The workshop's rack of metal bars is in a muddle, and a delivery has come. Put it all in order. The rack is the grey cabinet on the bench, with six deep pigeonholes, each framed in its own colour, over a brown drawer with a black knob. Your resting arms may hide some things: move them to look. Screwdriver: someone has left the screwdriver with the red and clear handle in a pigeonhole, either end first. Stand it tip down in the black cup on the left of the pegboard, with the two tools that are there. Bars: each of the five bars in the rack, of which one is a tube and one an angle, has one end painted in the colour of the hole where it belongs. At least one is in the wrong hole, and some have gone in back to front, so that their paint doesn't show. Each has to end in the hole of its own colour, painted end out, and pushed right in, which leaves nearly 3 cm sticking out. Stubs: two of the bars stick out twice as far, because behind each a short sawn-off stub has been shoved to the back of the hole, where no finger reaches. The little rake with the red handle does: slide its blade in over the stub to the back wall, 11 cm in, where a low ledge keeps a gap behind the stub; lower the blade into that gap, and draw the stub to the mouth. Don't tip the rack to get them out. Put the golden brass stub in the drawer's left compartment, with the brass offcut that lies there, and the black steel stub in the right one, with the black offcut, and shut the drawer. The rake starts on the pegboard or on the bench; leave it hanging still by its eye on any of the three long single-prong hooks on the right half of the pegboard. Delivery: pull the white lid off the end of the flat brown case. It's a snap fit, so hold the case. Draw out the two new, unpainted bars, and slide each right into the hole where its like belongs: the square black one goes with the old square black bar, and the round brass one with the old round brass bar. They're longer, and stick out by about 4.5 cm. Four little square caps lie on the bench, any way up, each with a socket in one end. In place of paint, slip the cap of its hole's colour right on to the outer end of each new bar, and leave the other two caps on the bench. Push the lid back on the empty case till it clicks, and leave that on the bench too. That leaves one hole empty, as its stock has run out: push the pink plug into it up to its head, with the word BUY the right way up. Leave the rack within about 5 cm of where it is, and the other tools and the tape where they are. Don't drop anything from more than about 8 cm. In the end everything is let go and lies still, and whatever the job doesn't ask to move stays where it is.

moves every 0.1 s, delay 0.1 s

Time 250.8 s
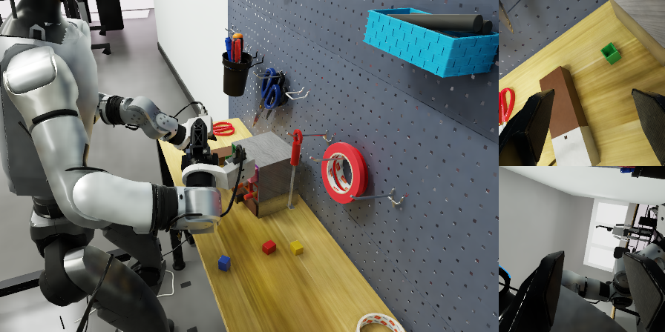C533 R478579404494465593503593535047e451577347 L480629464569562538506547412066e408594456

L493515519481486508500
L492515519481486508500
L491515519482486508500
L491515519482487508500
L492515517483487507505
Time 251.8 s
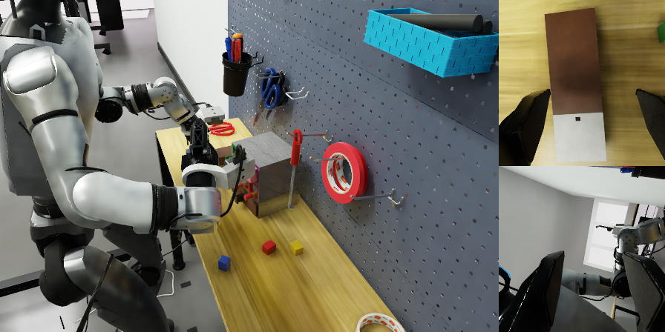C533 R478579404494465593503593535047e451577347 L476638478543587524533509406072e417592459

L497505507495496503500
L497505507494496503500
L497505507494496503500
L496505506495496502500
L497504503497498501500
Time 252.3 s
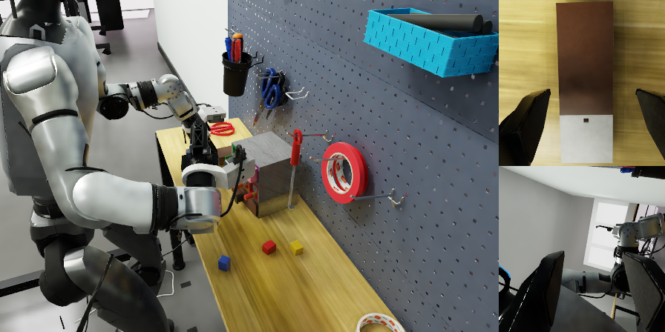C533 R478579404494465593503593535047e451577347 L475640481539590519540503408072e420591460

L498502502
hold
hold
hold
hold
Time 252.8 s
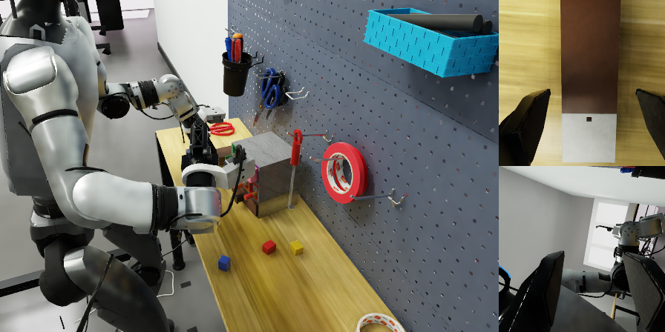C533 R478579404494465593503593535047e451577347 L475640481538591518541502409072e420591461

hold
hold
hold
hold
hold
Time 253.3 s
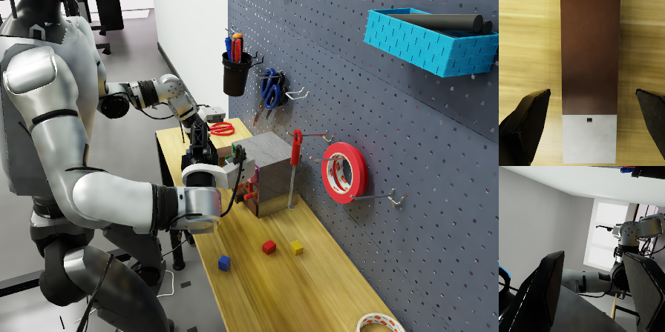C533 R478579404494465593503593535047e451577347 L475640481538590518540502408072e420591461

hold
L504506502
L506512504
L506512505
L505511505
L505510504
L504509503
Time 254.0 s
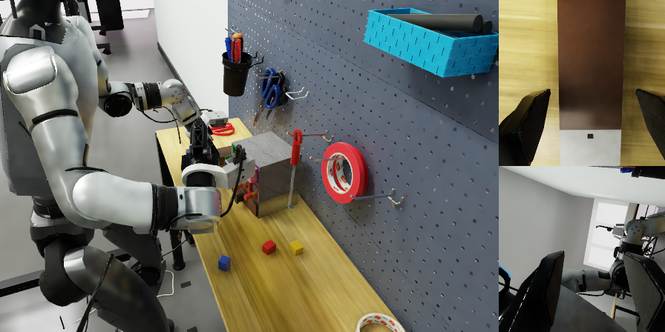C533 R478579404494465593503593535047e451577347 L477645482539591518540501409072e422590462

L504508503
L504507503
L503505503
L503505503
L504505503
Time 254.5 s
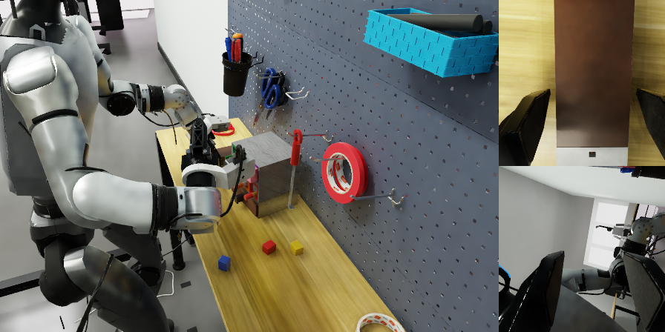C533 R478579404494465593503593535047e451577347 L478648483538591518541501409072e424590462

L503503502
L501502502
hold
hold
hold
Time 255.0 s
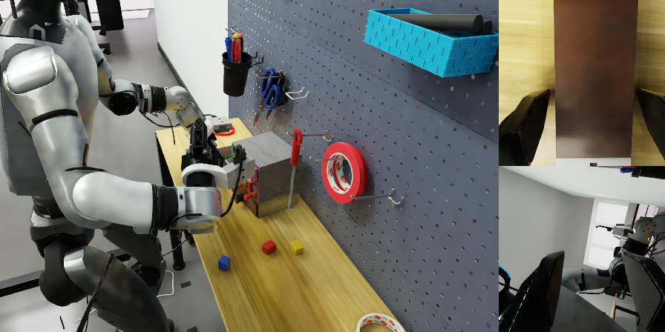C533 R478579404494465593503593535047e451577347 L479649483539590518541501409072e425589462

L500500500
hold
L499500500500500501467
L500500499500500501467
L500500499500501500480
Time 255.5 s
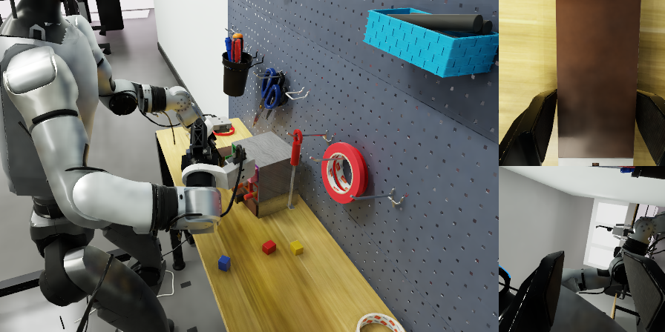C533 R478579404494465593503593535047e451577347 L478649484538590519540502409051e425589462

L501500499500501500489
L501499499500500500489
L501499499500500500489
hold
hold
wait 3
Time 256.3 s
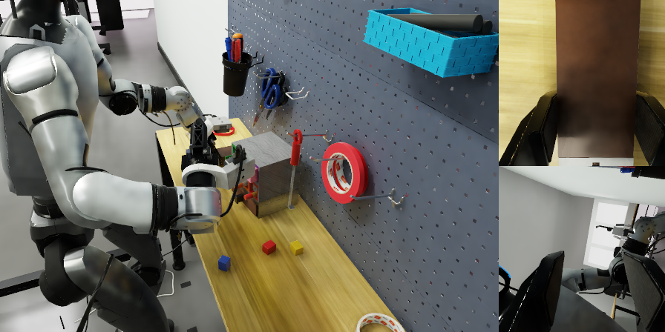C533 R478579404494465593503593535047e451577347 L478649484538591519540502408051e425588463

Le498493513
Le496485525
L501501497e498478532
L503501494497499499490e502479524
L503501494497499498490
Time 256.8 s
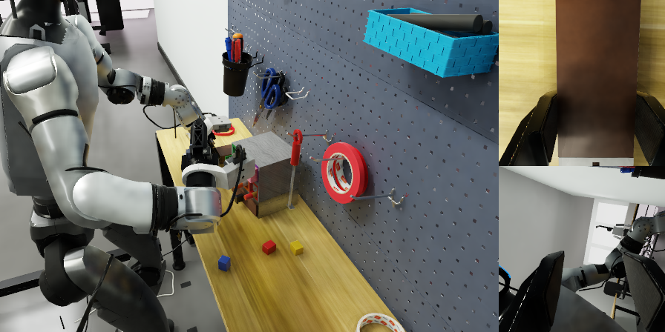C533 R478579404494465593503593535047e451577347 L478649485537591520538505408051e424584470

L503501496498498498490
hold
hold
hold
R489509504496501499500 L500487500
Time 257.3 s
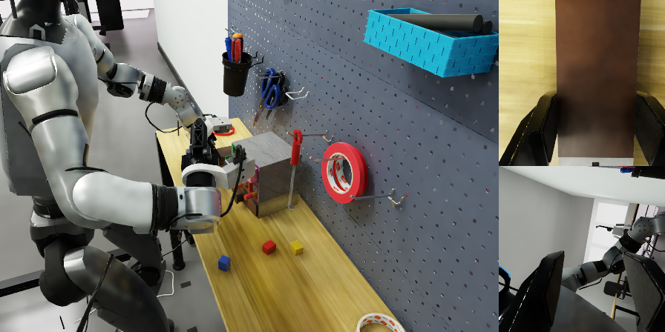C533 R478579404494465593503593535047e449577346 L478649483538591519539503408051e424582472

R478518508493501498500 L500475499
R478515509495501497500 L502472498498499499490
R486517515494500496500 L505474489497495495490
R491524520492501496500 L501478478495491494490
R490533524490501496500 L499479469493489493490
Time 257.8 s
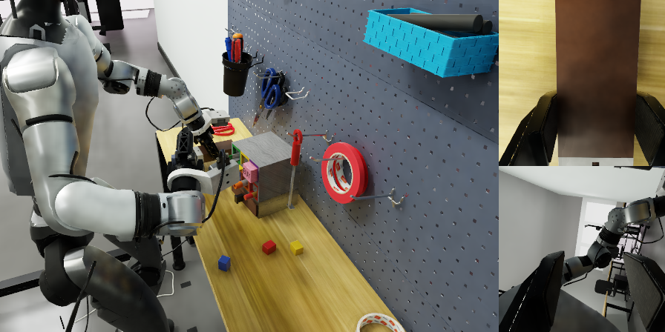C533 R471588409494475597506596526047e444580346 L475642479536591518543501410051e420582473

R491527517492500498500 L504480478495492493490
R492527517492500498500 L505480479495491492490
R491531519490500498500 L502480477495489493490
R490536523489500497500 L499480467492487492490
R492528516491500498500 L502482477495490493490
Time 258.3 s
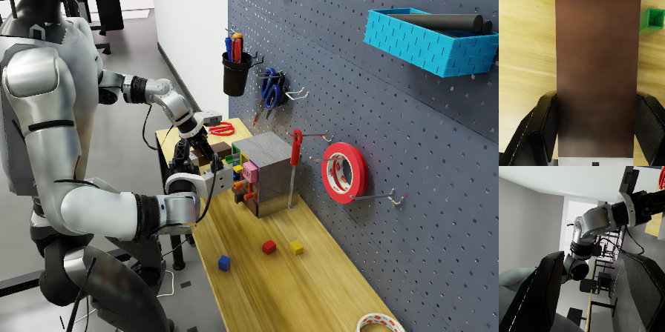C533 R467600418494487599510599513047e443585351 L474636465540590515555489417051e413587469

R492529517491500498500 L501482479496490493490
R491532520490500497500 L500482475495489494490
R489537524489500497500 L497481466493488493490
R491527517491500497500 L499484476495491494490
R492525516491500497500 L501490490498496496490
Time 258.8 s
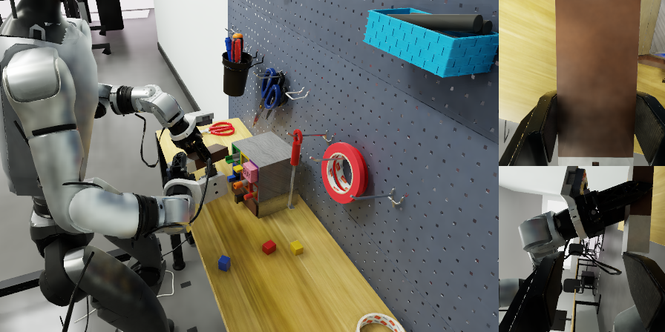C533 R464613426496501600513599500047e441588356 L473630452544589512565477428051e409591462

R492525516492499497500 L502495501
R491526516492499498500 L502497500
R492523513493499498500 L502497500
R492518512494499498500 L501497500
R493514511495499498500 L502497500
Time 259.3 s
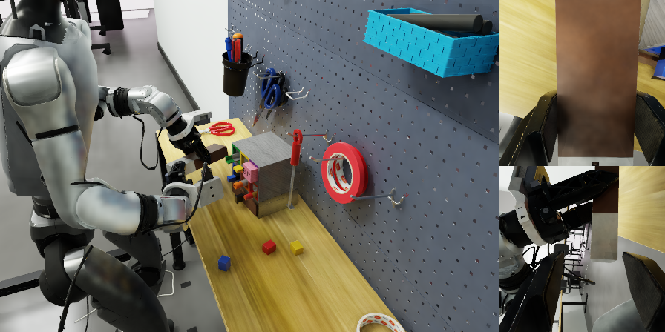C533 R462622431497511599515598490047e441591361 L473630452545588513566477429051e408592460

R494508507497498499500 L502497500
R494504508497498499500 L501497500
R494503509497498499500 L501497500
R493501511497498498500 L502497500
R492501512496499499500 L501497500
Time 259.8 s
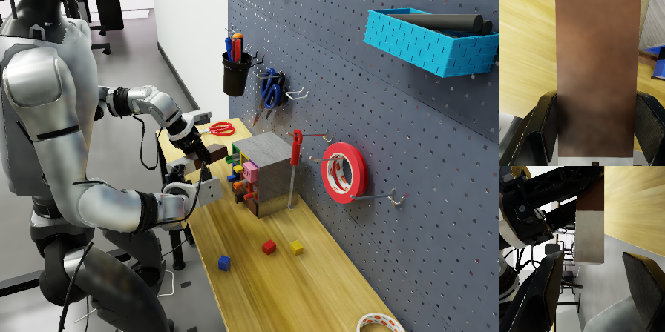C533 R462625434497517599517597484047e440591363 L473630452545588513566477428051e408592460

R491501512496499499500 L501498500
R492500510 L502497500
R495498507 L501497500
R495498505 L501498500
R495498504 L502498500
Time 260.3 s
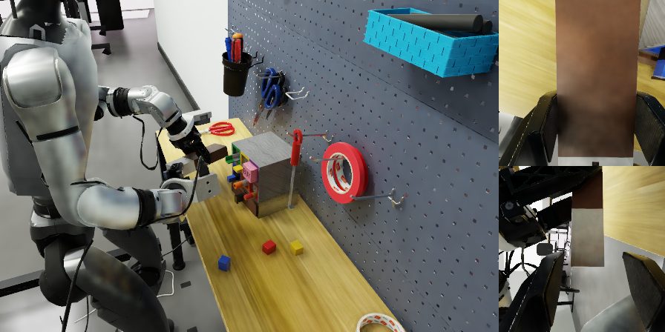C533 R461626436498522598518596479047e439592363 L473630452545588513566477428051e408592460

R496498504 L502497500
R496498504 L501498500
R496498504 L501498500
R495498504 L502497500
R495498504 L502497500
R496499503 L501497500
R496499502 L501497500
R496499502 L502497500
R496499502 L502498500
R496499503 L501498500
R496499503 L501498500
R497499502 L501498500
R497499502 L501498500
R497499502 L502498500
R497499502 L501498500
R497499501 L501498500
R497500501 L502497500
R497500501 L502497500
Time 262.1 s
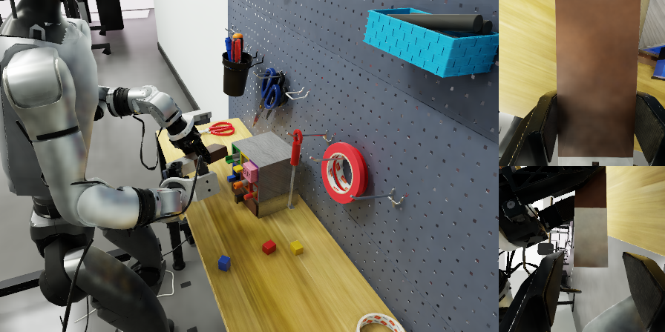C533 R460625436497521598518596480047e439592364 L473630452545588513566477428051e408592460

R498500501 L501498500
L501498500
R498500501 L502497500
L502497500
L502497500
L501498500
L502497500
L502497500
L501498500
L501498500
L501498500
R498500507 L501498500
R497501512501501500500 L501498500
R498502511
R500505508
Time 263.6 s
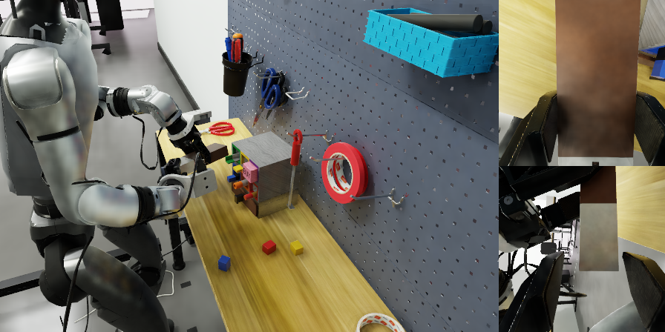C533 R458625440497518598517597482047e439593366 L473629452545588513566477428051e408592460

R500505508
R501503509
R501503508
R501503507
R501503505
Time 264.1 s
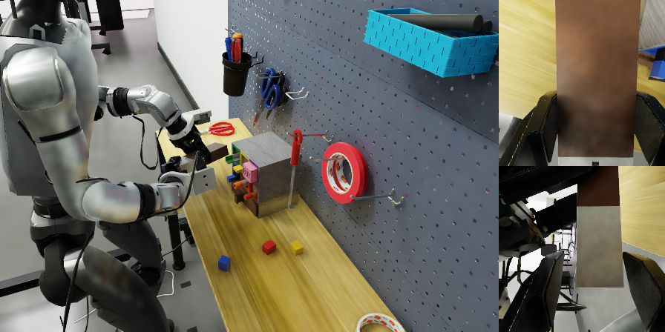C533 R458626443497519598517597482047e439593369 L473629452546588513566476428051e408592460

R501503504
R501503504
R501502503500500499468
R501501501500500499468
R501500501500499499480
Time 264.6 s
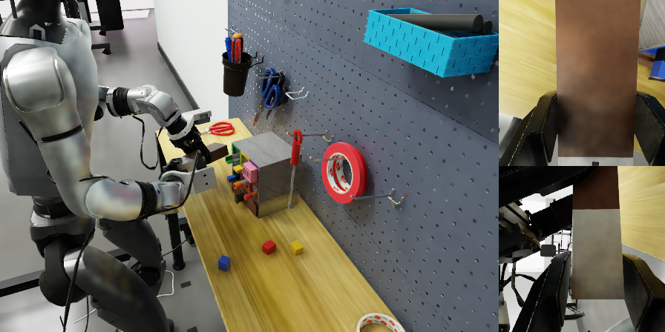C533 R458626445498519598517597482027e439593370 L473629452546588513566476428051e408592460

R501501500500499498489
R501501500500499498489
R501501500500500499489
hold
hold
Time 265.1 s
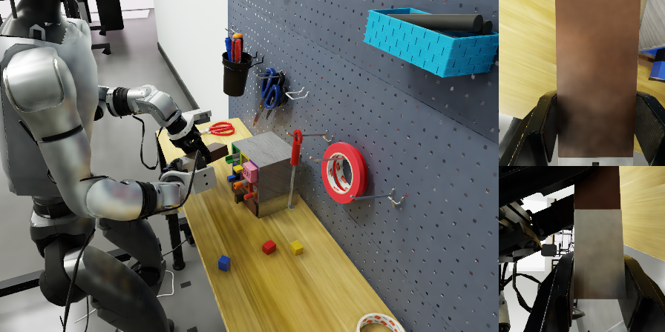C533 R458626445498518598517597482027e439593370 L473629452546588514566477429051e408592460

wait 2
R499501499499499499490 L501500501501499500490
R497502498 L501499502
R495502497498498500490 L502499503
R493503495 L502498504502499499490
R490503494 L502498504
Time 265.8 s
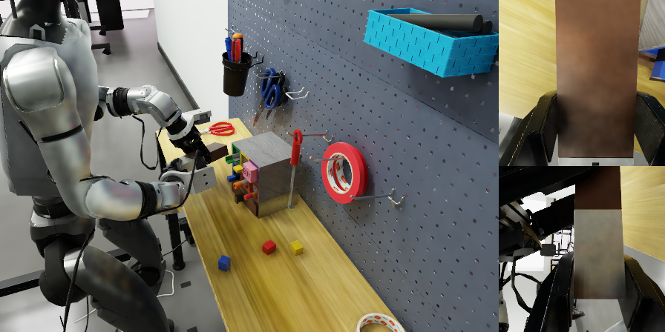C533 R458626445498519598518597482027e438593370 L473629452546588514566477428051e408592460

R489502493 L503498504
R489501492 L502499505
R490500493500499500490 L501499503500499499490
R493498493 L501500499
R492496492502501499490 L500501498499500501490
